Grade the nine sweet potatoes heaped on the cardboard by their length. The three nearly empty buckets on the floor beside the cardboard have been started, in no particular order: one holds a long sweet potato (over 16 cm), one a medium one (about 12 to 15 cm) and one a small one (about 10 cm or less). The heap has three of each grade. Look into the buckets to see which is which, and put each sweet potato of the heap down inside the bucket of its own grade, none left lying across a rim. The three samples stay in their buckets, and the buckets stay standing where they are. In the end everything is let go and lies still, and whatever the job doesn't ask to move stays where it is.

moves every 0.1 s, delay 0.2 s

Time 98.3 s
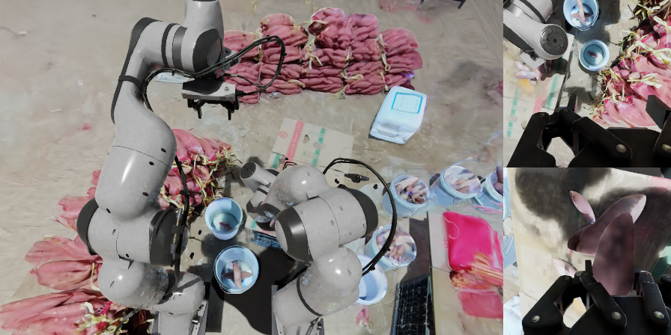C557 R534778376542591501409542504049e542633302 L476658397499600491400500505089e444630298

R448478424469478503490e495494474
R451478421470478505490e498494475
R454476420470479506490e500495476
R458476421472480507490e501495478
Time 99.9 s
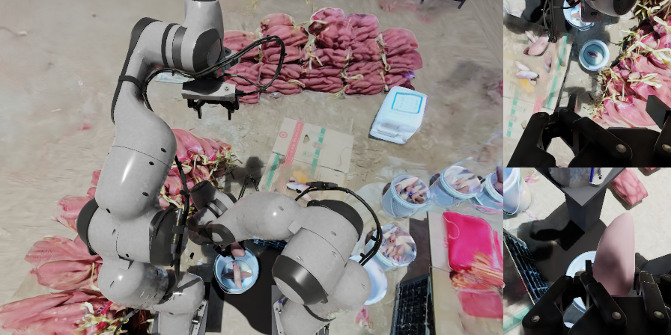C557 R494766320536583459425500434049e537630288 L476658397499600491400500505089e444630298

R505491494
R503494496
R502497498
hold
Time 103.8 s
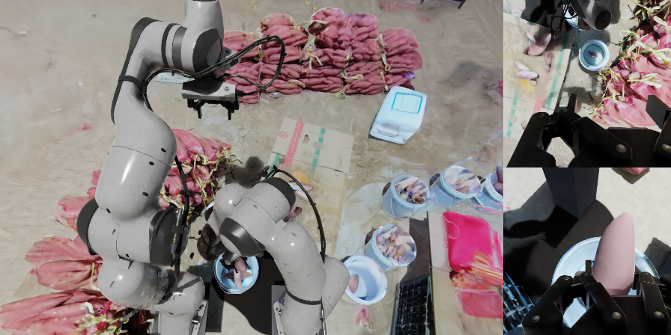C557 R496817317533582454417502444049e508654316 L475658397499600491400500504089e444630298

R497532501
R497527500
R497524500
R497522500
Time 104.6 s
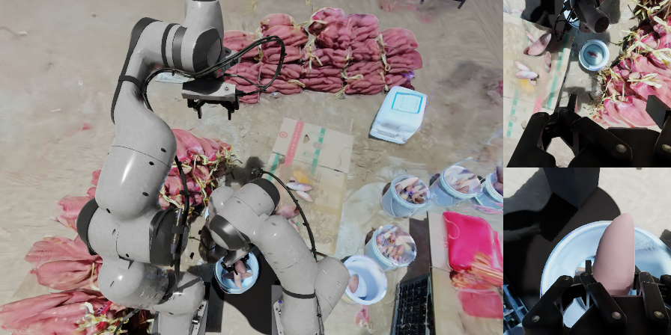C557 R496833318533582454417502444049e500667323 L475658397499600491400500504089e444630298

R498515498
R498512498
R498510498
R499507497
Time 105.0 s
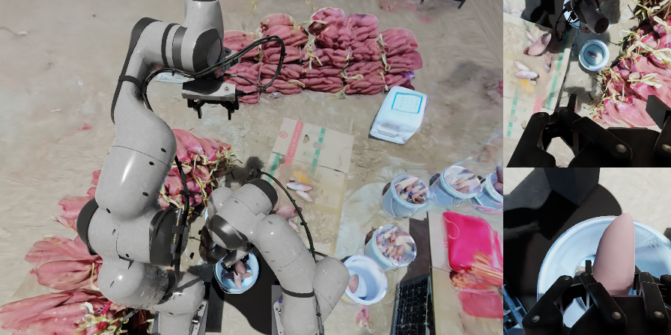C557 R496836318533582454417502444049e499670324 L475658397499600491400500504089e444630298

R499505497
R499504497
R499503497
R499503497
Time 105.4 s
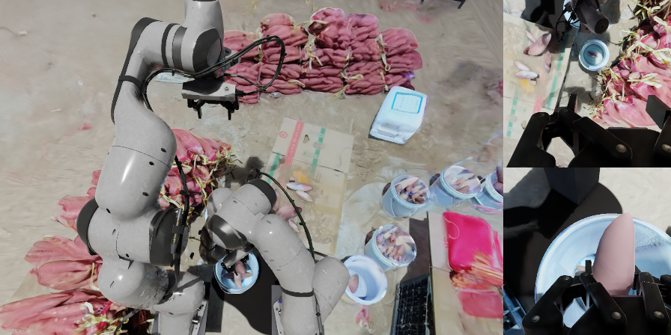C557 R496837318533582454417502444049e499671325 L475658397499600491400500504089e444630298

R499503498
R500502499
hold
hold
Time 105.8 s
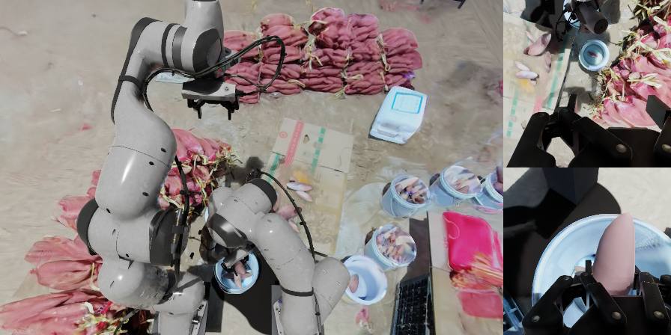C557 R495838317532582453417500444049e499672326 L475658397499600491400500504089e444630298

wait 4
R500502499
R500505499
R501508498
R501510498
R501512497
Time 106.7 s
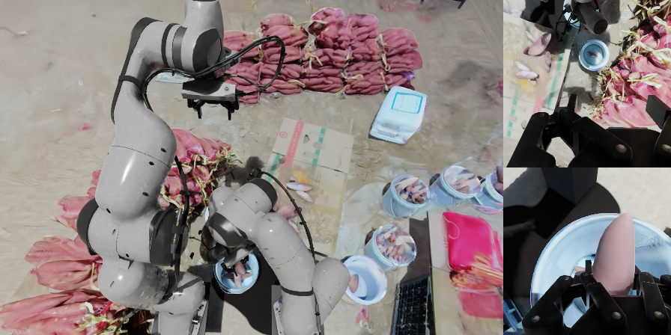C557 R495839317532582452417500444049e499673326 L475658397499600491400500504089e444630298

R500510498
R500510499
R500510499
R499511500
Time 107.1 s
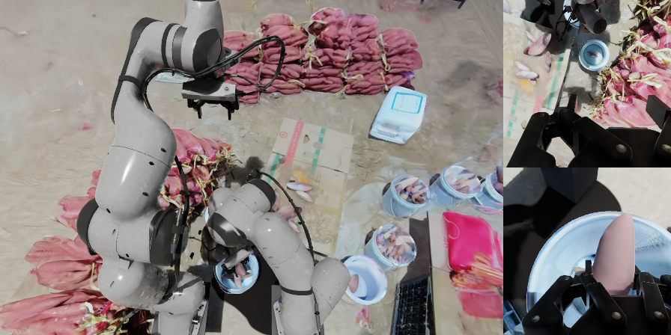C557 R496841316532582452417500444049e498674327 L475658397499600491400500504089e444630298

R500511500
R500512500
R500512500
R500513500
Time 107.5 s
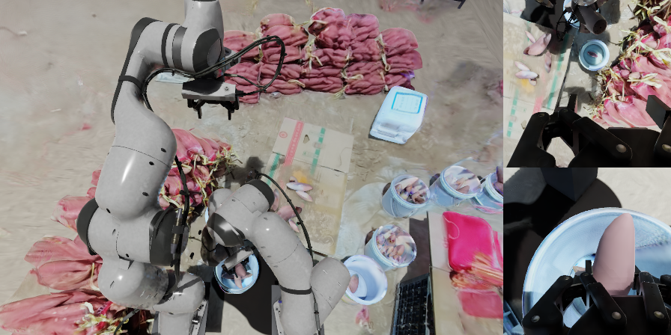C557 R496844316532582453417500444049e497677328 L475658397499600491400500504089e444630298

R501513499
R501513499
R502513498
R502514498
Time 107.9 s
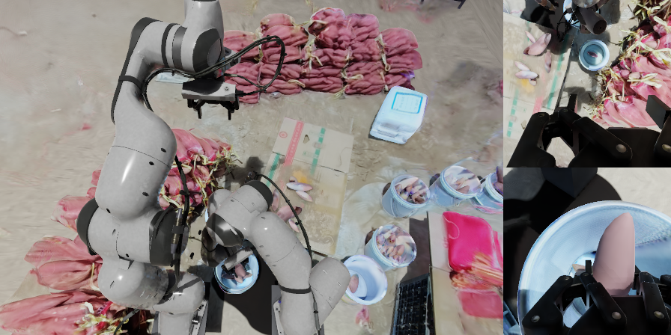C557 R495846317532582453417500444049e497679328 L475658397499600491400500504089e444630298

R502515498
R500500500
R500500500
hold
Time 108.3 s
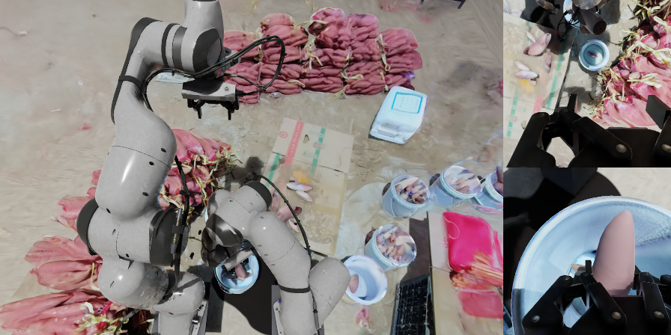C557 R495848317532582453417500444049e496681329 L475658397499600491400500504089e444630298

hold
R500499500500500500522
R500499500499500500522
R500495500499500500522
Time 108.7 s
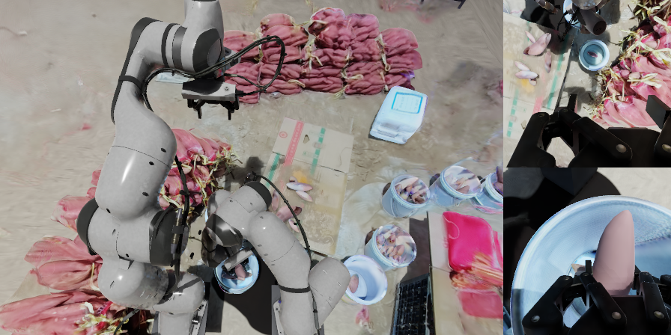C557 R495848317532582453417500444049e496681329 L475658397499600491400500504089e444630298

R500491500499500500515
R501478499499500499491
R502466499499500499485
R503447498506500503486
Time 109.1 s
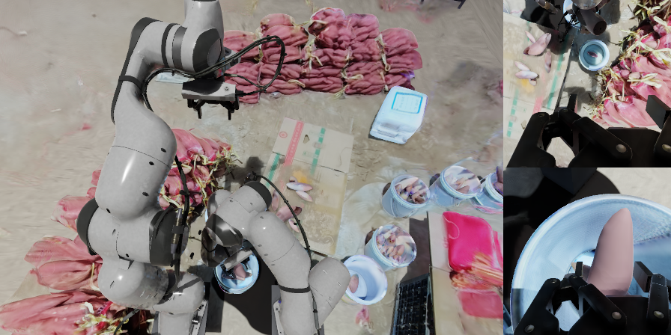C557 R494848317531582453417500444071e496680329 L475658397499600491400500504089e444630298

R504433497513500508493
R506422495519500512500
R509416493523500514500
R511413492524500514500
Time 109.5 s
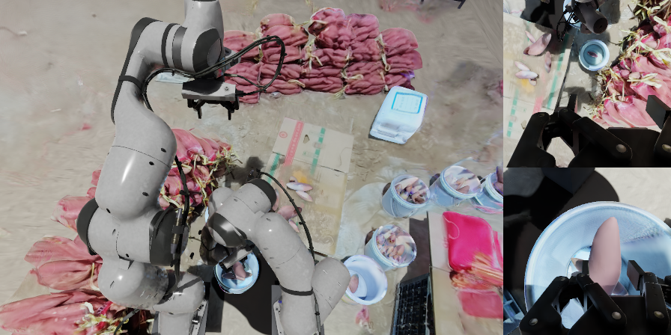C557 R492838319527586458417499445056e500670325 L475658397499600491400500504089e444630298

R512413492525501514500
R511414492520501511500
R510415492515501509500
R508416493510501505500
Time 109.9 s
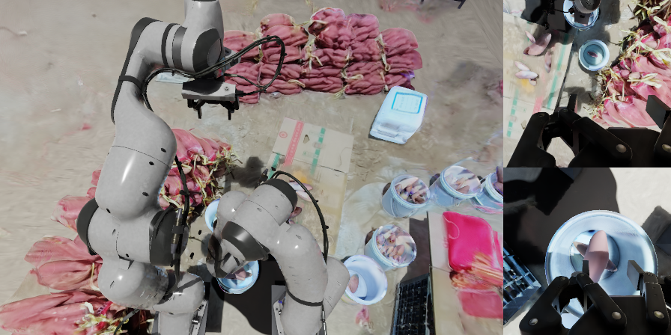C557 R492817320514596478417499444056e512648310 L475658397499600491400500504089e444630298

R507416495506501503500
R508438494503501501500
R508459495
R509480494
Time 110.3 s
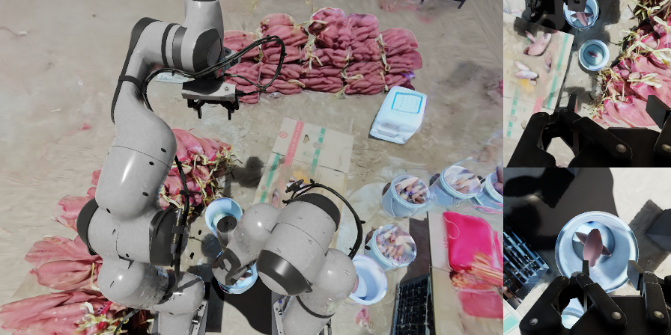C557 R492796319508599487417499444056e530633292 L475658397499600491400500504089e444630298

R509493493
R507499494
R505500495
R503499497
